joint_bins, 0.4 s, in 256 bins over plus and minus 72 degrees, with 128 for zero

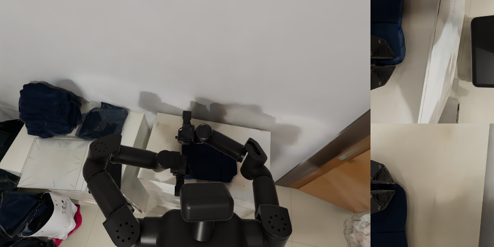R joints -71 -7 78 -67 -136 28 -73, 514 76 26, 24 7 -97, -2 -100 -8, 10. L joints -99 40 -121 -129 -24 4 -67, 316 78 32, 15 -1 -99, 2 100 -1, 11. Camera -47 45 1243, 49 2 -87, 3 -100 0

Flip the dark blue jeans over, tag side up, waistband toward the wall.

123 120 121 120 115 135 122 0 120 127 138 130 148 119 121 0
